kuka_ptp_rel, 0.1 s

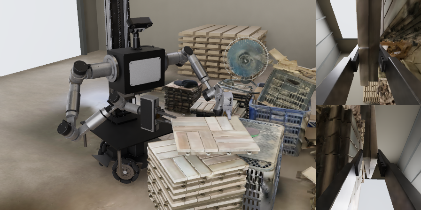R joints 137 -64 -130 -116 0 58 -45, 635 -181 617, 97 26 -1, 1 0 100, 23. L joints -134 -87 146 -63 35 1 18, 793 9 616, 71 -70 -1, -1 0 -100, 23. Torso joints 124. Base. Camera 1601 -1012 1153, -74 57 -34, 61 79 0

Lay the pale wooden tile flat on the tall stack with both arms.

R: GRIP(0.0)
L: GRIP(0.0)
SET_base({forward 1.1, left 1.7, turn_left -0.49})
